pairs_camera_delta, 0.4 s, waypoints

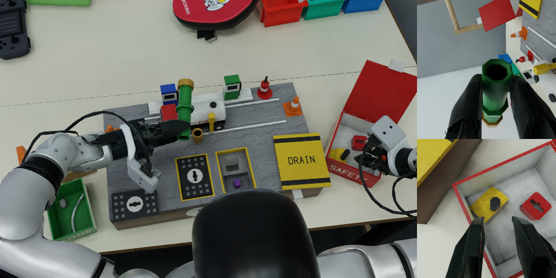R 331 33 850, -41 -8 91, 76 -57 30, 26. L -46 -17 696, 92 -23 33, -22 38 90, 22. Camera 849, 0 -47 -88

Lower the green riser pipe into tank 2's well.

R: position x=+0 y=+0 z=+0 rotation rx=-0.1 ry=+0.2 rz=+0.0 grip=+1 | L: position x=+6 y=-10 z=-11 rotation rx=-0.5 ry=+2.8 rz=-3.7 grip=-12
